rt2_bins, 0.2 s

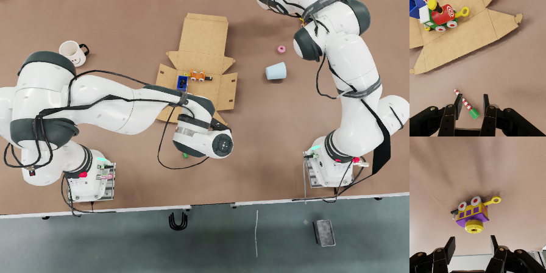R 686 -521 116, -14 -69 -71, 98 -19 -1, 60. L 59 45 89, 32 24 -92, -49 -79 -37, 38. Camera -255 16 1139, 31 0 -95, -6 -100 -1

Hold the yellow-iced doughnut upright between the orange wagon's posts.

0 127 126 126 128 128 128 81 124 129 127 124 124 135 149
